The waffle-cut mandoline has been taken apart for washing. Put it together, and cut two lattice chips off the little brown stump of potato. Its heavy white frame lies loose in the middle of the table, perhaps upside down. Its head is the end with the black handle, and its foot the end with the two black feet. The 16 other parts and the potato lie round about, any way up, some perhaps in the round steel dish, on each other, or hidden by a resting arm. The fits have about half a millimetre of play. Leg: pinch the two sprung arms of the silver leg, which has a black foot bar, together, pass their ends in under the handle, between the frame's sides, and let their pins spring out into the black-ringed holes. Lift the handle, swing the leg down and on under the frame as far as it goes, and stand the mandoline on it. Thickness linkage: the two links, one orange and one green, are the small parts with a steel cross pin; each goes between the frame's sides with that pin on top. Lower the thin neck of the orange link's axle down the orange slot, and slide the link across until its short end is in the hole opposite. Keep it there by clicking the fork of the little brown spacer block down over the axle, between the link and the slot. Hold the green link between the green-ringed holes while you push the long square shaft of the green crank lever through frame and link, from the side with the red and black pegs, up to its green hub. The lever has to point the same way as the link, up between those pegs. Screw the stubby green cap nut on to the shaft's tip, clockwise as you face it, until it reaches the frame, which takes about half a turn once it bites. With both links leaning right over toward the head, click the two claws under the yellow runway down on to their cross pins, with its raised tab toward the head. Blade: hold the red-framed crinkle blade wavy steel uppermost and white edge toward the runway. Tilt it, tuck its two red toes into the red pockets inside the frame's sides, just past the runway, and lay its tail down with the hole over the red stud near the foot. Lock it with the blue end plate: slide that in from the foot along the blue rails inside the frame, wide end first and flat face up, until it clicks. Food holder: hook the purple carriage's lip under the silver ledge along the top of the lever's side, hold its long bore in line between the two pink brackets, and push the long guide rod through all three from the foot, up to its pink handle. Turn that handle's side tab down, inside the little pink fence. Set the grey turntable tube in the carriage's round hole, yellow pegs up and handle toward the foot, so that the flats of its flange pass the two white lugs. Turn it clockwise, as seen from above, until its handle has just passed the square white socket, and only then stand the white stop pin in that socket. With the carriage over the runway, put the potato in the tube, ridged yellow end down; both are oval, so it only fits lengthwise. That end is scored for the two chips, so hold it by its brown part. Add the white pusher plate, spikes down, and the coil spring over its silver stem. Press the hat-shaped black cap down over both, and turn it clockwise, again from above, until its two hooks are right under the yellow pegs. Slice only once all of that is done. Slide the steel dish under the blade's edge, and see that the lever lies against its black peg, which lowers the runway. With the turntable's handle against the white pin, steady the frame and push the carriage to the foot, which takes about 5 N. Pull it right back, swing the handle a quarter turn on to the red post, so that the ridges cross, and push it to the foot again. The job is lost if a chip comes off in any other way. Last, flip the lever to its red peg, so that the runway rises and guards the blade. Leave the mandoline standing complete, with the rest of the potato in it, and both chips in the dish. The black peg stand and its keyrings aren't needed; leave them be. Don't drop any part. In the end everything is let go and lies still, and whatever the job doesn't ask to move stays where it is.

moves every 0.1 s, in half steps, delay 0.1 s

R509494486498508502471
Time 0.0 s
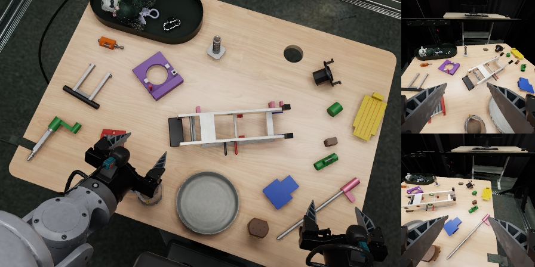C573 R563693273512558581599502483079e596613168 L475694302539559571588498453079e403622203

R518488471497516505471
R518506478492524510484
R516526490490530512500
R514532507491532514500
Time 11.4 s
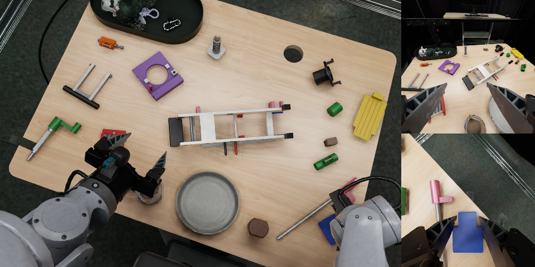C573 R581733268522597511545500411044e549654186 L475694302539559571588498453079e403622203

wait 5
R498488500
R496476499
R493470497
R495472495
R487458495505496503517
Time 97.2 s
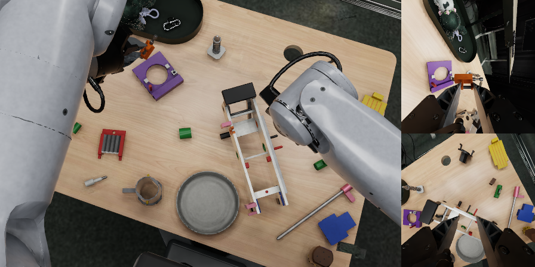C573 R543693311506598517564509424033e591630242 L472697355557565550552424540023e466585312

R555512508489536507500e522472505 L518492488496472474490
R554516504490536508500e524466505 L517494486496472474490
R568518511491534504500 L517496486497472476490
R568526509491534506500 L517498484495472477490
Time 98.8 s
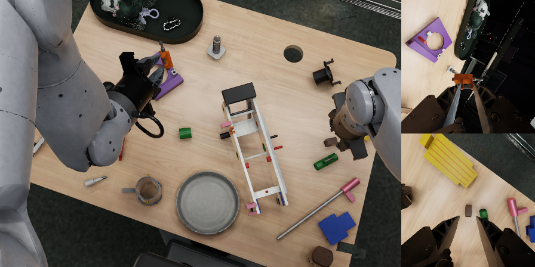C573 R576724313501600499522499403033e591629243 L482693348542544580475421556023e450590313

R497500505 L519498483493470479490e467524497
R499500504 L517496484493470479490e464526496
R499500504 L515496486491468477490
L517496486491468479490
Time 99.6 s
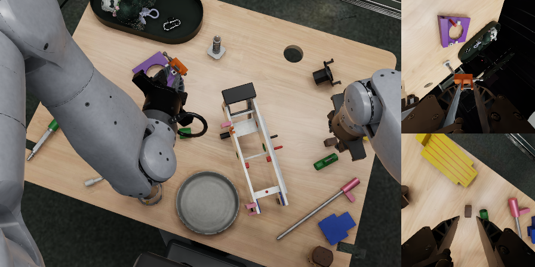C573 R576725313500600499522499403033e591629243 L489692343517545588433440544023e444598312

L512498491493480487490
L511500493494490493490
L507498496497492495490
L507498494494488493490
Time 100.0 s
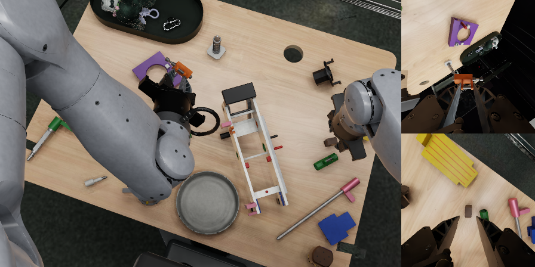C573 R576725313500600499522499403033e591629243 L490692341509549587423448537023e444601311

L510498492494486491490
L510498492494486491490
L508500492495490495490
L505498497
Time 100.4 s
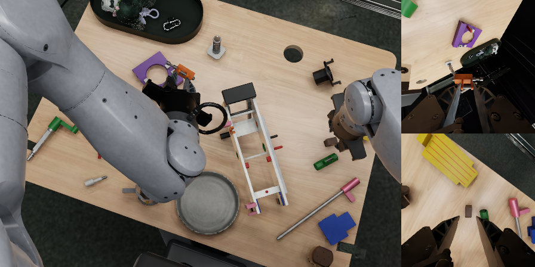C573 R576725313500600499522499403033e591629243 L492691340504552585418453532023e444602311

Re505492503
Re505492503
R505500497
R503502497
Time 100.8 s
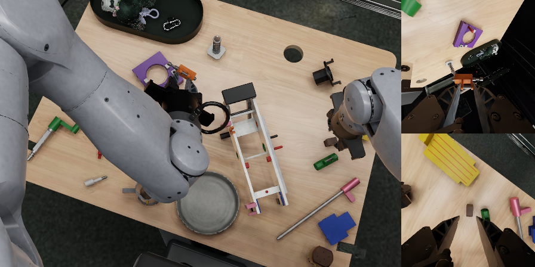C573 R575725314500600500523500403033e591629244 L492691340503552585417453532023e445602311

R501502496
R501502496
R501502496
R501502496
R501502496
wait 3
L509500494494488491490
L516498488488474484490
L524496487486472483490
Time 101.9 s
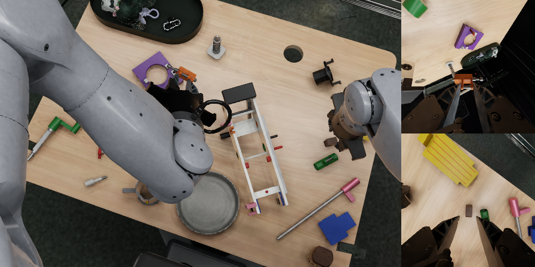C573 R576725314500600500522500403033e591628243 L492691339499555584414457527023e445602311

L524496487484472483490
L522496487483472481490e519490504
L524496488483472481490e522484505
L529490492484474483490
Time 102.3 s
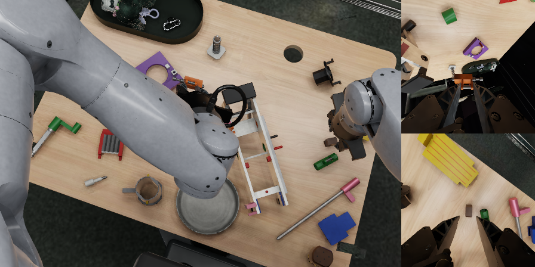C573 R576725314500600500522500403033e591628243 L496692335489566574405471512023e447603311

L531492491482474484490
L528496488480476482490e511484504
L526496488480476482490e512476506
L529490493482476484490
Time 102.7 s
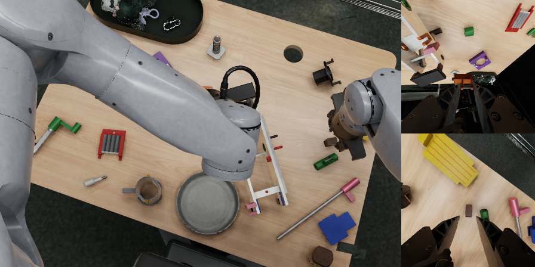C573 R576725314500600500522500403033e591628243 L501691330484580558401484495023e448601312

L531492491480476482490
L529498485478478482490
L529500483476478483490e500486502
L534500480474480483490e505482503
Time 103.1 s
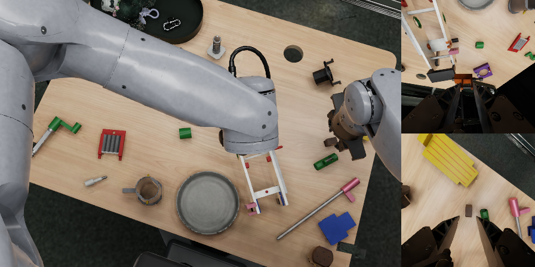C573 R576725313500600500522500403033e591628243 L507691326486589543402493482023e448600312

L539494489478482482490
L551504478482486485490
L551514472488492490490
L550516468490496494490e541504499
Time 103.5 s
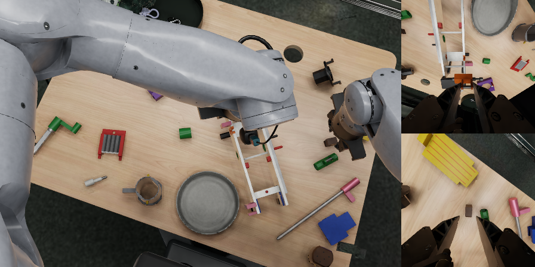C573 R576725313500600500522500403033e591628243 L515692321491596527404499472023e450600312

L527510484495496497490e529492502
L515516501
L509526504
L508530498
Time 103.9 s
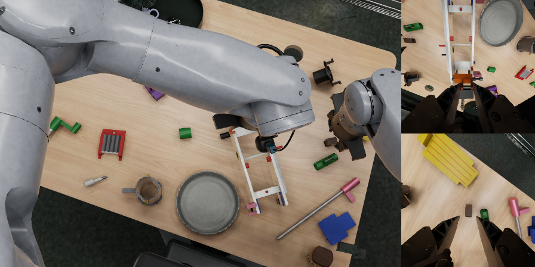C573 R576725313500600500522500403033e591628243 L521695318493597523405500470023e456601312

L506524499
L504520501
L504516501
L502514502e512494499
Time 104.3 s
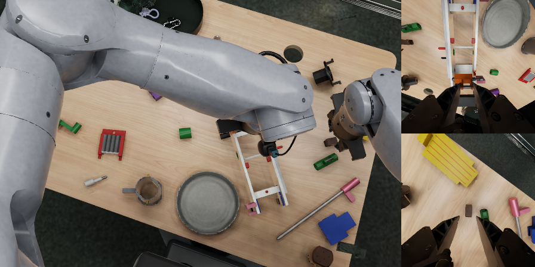C573 R576725313500600500522500403033e591628243 L522699317493597523405500470023e458604311

L502512502e511492502
L501508506
L503510503
L503510503
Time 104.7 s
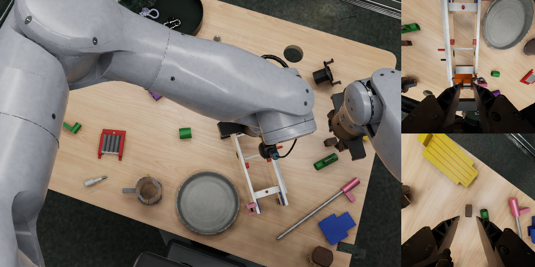C573 R576725313500600500522500403033e591628243 L523701317493597523405500470023e460604311

L500506502
L498504502
hold
hold
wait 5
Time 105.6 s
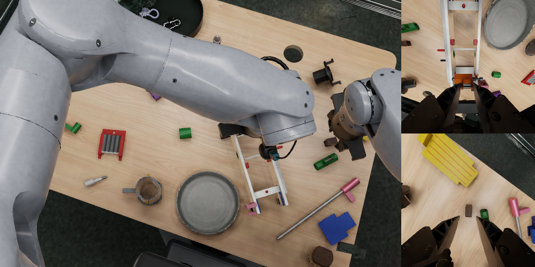C573 R576725313500600500522500403033e591629243 L523702317493597523405500470023e460604310

R500514500500502502500 L499508504
R500524498 L499512504498500498490
R500520498 L498510500
R498514500 L498506500
R498514502 L500506500
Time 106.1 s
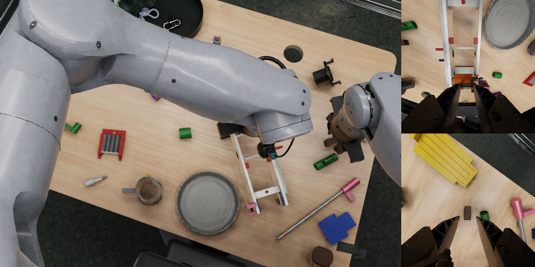C573 R576728313500600500521500402033e590630244 L523704318493597522405500470023e460605310

R498516500 L500504500
R498514500 L500504500
R498510502
R498508502 L500504500
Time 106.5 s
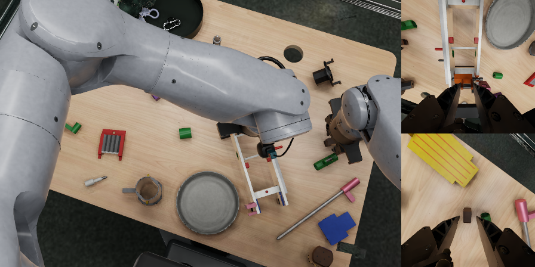C573 R576731313500600500521500402033e589631244 L523705318493597522405500470023e460606310

R498510502 L502506500
R500512502 L500506500
R500508500 L502504500
R498502500
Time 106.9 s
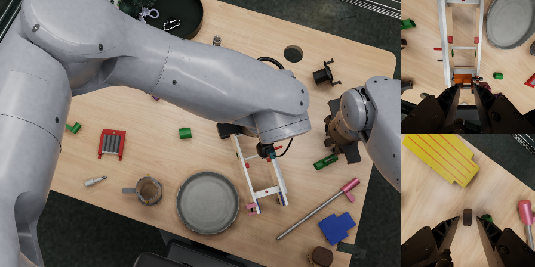C573 R576733313499600500521500402033e588631245 L523706318493597522405500470023e460606310

R498500502502500500468
R498500502502500500468
R500500502500500500483
R500500502500500500486
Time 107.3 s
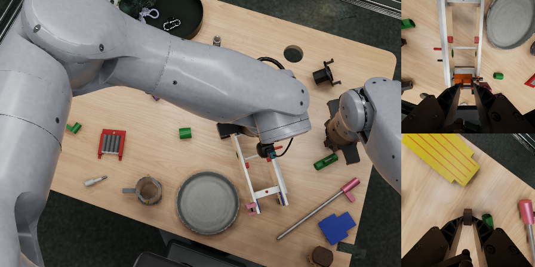C573 R576733313500600500521500402015e588631245 L523706318493597522405500470023e460607310

R500500502500500500486
R500500502500500500486
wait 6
L500510502
L498518502
L498514502
L498512500
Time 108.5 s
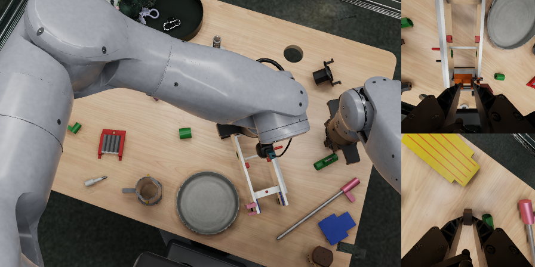C573 R576733313500600500521500402015e588631245 L523708318493597522405500470023e460608309

L498512502
L498514502
L498512502
L500508500
